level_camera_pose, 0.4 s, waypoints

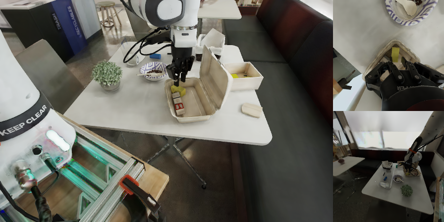R 44 376 553, -2 100 -2, 69 3 72, 38. Camera 442, -2 70 71, 100 2 0
R511594388498600498569503572038

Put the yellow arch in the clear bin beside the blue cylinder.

R511603388500600500571500570038
